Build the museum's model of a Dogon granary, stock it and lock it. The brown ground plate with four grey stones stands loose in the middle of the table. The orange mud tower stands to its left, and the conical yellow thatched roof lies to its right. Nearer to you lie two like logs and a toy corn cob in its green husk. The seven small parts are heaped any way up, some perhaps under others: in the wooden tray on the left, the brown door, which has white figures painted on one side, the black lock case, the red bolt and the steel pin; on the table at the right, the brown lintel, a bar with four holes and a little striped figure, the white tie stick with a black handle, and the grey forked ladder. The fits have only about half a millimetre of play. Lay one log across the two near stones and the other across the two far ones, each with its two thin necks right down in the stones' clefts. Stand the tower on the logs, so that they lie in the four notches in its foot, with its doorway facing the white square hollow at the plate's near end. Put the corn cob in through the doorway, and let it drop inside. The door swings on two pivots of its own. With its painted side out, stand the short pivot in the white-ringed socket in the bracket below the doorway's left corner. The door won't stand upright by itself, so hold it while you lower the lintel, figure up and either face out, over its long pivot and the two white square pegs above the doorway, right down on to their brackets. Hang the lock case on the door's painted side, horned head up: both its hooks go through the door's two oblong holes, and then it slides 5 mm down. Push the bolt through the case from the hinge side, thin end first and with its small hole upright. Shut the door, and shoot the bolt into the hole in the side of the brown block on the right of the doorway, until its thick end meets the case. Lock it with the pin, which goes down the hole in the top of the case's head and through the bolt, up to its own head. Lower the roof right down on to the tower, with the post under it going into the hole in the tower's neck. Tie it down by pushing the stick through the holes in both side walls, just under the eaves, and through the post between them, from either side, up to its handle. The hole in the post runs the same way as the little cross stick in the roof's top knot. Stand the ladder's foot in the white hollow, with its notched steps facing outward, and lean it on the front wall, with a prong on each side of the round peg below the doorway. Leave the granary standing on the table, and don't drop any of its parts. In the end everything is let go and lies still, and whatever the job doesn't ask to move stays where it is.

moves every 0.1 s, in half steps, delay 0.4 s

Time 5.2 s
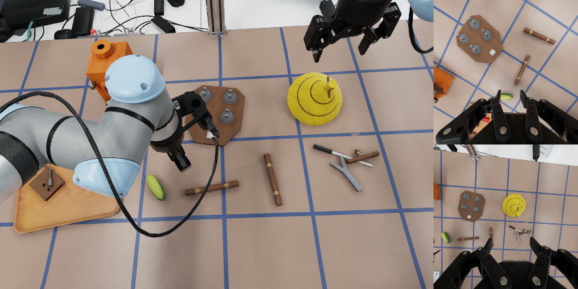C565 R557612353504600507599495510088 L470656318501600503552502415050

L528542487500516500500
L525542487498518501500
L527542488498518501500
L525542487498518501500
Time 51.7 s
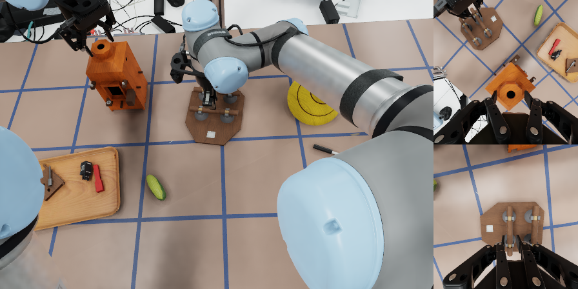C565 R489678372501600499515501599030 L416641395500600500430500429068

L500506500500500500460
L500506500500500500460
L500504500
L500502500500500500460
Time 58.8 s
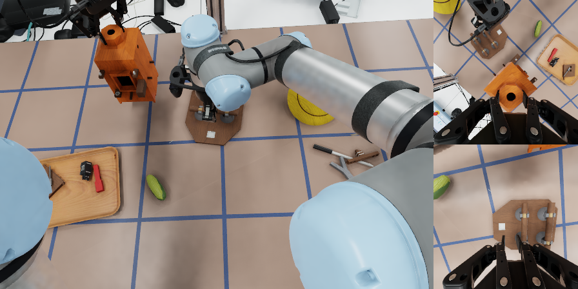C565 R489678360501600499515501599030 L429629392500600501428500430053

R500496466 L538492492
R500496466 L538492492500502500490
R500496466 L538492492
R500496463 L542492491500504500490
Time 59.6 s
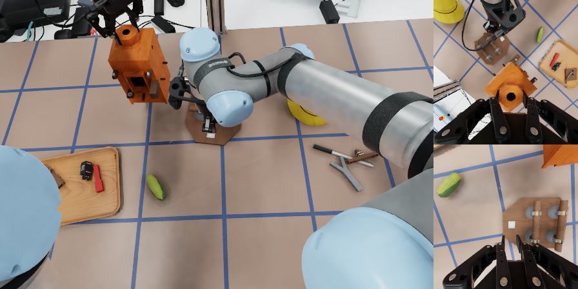C565 R490678351501600499515501599030 L440627390500600500427500432053

R501496457 L548494491
R500496466 L537496495
R500496466 L539498494500504500490
R500496466 L539498494
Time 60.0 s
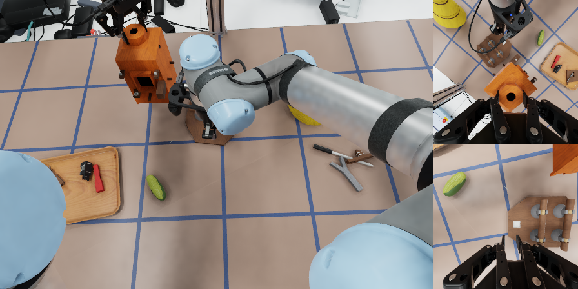C565 R490678346501600499515501599030 L445626389500600501426500433053

R500496463 L542498494
R501498460 L545498491
R499498459 L546498493498504501490
R499498459 L548498491
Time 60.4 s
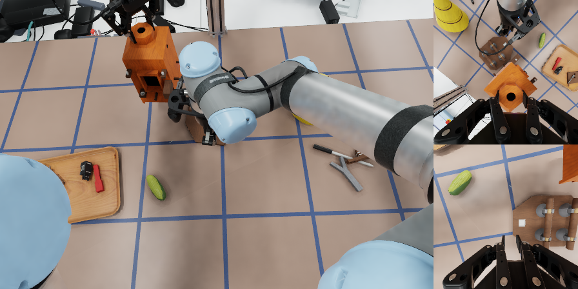C565 R490678342501600499515501599030 L450625388500600501425501434053

R499496459 L548496491
R499496459 L548496491500504500490
R500496466 L537498495
R501496476 L539500494
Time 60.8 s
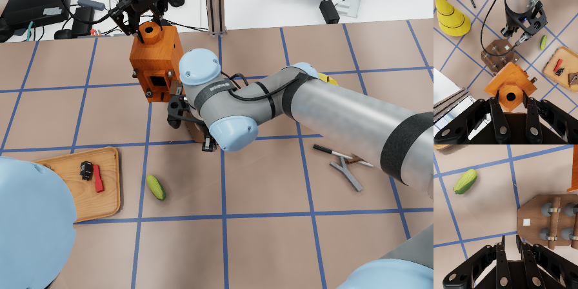C565 R490678338501600499515501599030 L456624387500600501424501435053

R501498486 L539500494
R499498493 L543498493500502500490
R499498496 L546498493
L548498491500504500490
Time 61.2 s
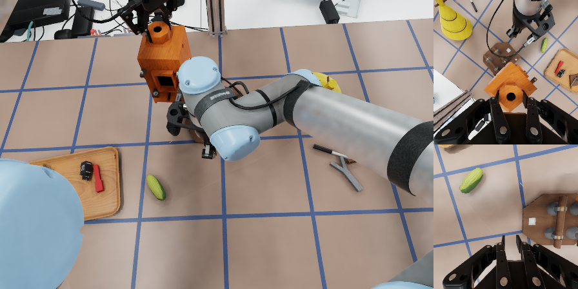C565 R490678333501600499515501599030 L461623386500600501423501436053

L548498491
L548498491
L549498493498504501490
L539498494
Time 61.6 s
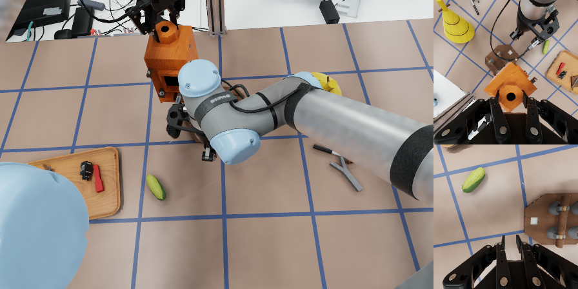C565 R490678332501600499515501599030 L466622385500600501423501437053

L539498494
L539498494
L542498494500504500490
L545498491
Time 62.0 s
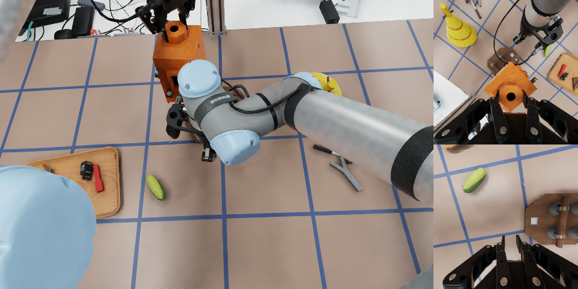C565 R490677331501600499515501599030 L472621384500600502422501438053

L548498491
L548500491
L548500491499504498490
L545500491
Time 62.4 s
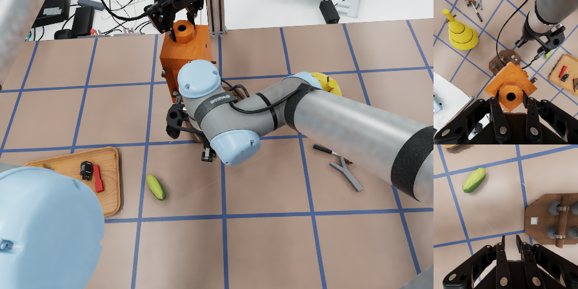C565 R490677331501600499515501599030 L476620383500600501421501439053

L539500494
L532508494
L525516495
L519524497
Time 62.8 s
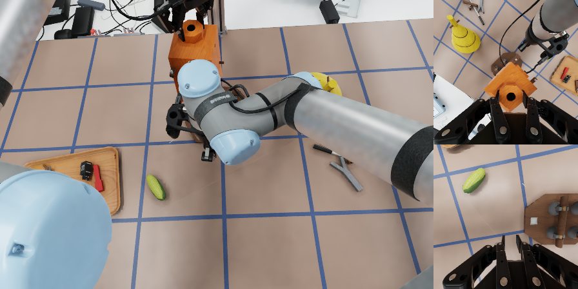C565 R490677332501600499515501599030 L482619382500600502420501440053

L514528498
L513530497
L512530498
L512528498
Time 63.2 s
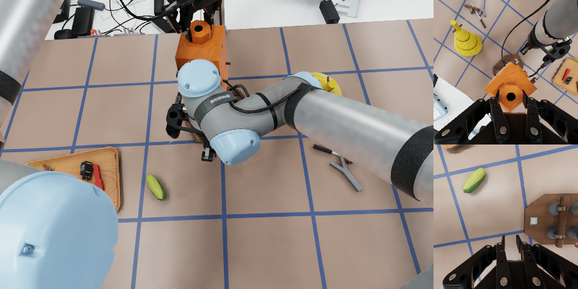C565 R490677332501600499515501599030 L486619381501600502420501440053

L510526499
L509524498
L507524499
L507522499
